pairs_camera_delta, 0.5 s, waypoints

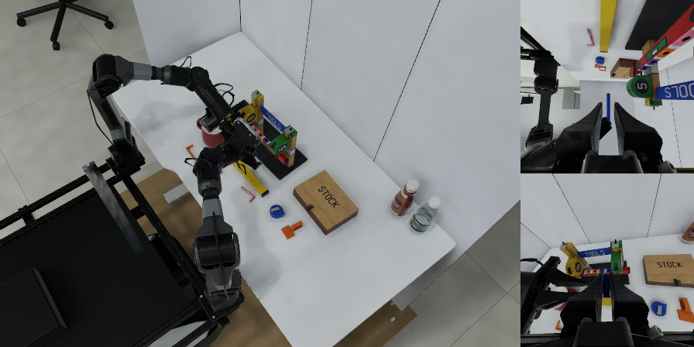R -15 -92 1291, 55 -31 77, 67 72 -18, 9. L -60 -117 1356, 62 78 7, 71 -59 38, 18. Camera 1291, 0 -52 -85

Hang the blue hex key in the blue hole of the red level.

R: position x=+22 y=-32 z=+56 rotation rx=-8.4 ry=+11.7 rz=+6.4 grip=-9 | L: position x=-74 y=-48 z=+47 rotation rx=-7.1 ry=-1.2 rz=-12.2 grip=+1
